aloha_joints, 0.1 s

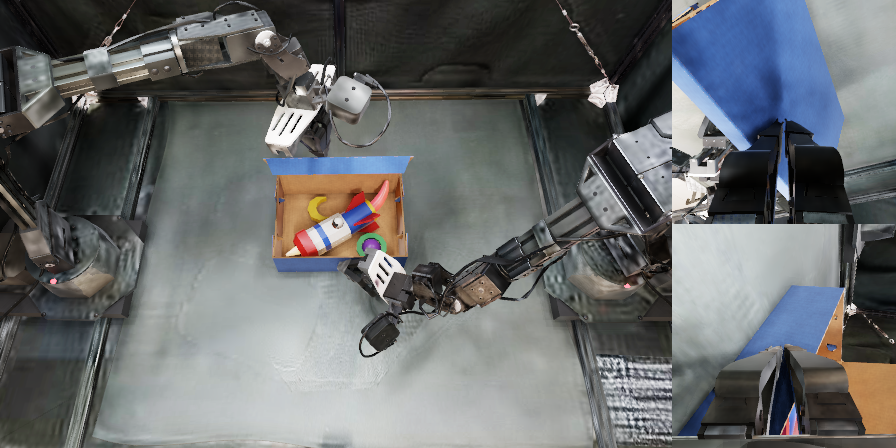R joints 18 19 41 61 -42 -119, -11 -12 57, 36 79 -50, 21 45 87, 0. L joints 22 10 -7 -14 72 47, 125 23 224, -14 -31 -94, 91 -40 0, 0. Camera -295 -15 828, 43 2 -90, 1 -100 -2
[0.379, 0.177, -0.120, -0.248, 1.258, 0.820, 0.00, 0.316, 0.329, 0.724, 1.064, -0.738, -2.070, 0.00]

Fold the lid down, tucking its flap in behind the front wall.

[0.285, 0.151, -0.011, -0.240, 1.160, 0.761, 0.00, 0.315, 0.328, 0.719, 1.074, -0.739, -2.081, 0.00]
